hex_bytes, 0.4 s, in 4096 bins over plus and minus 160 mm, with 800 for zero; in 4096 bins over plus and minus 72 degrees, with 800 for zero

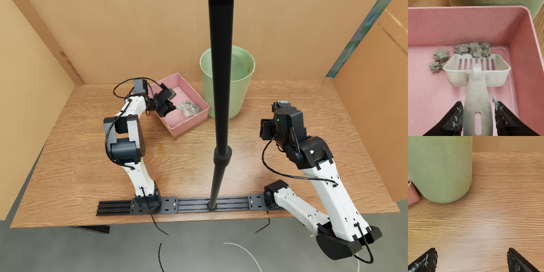R 245 600 420, -2 58 81, 100 0 2, 51. L -152 759 627, 63 63 45, 57 1 -82, 21. Camera 909, 0 86 52, 100 0 0

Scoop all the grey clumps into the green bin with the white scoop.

80080080080080080073773C80976B7FA8E280BFFF
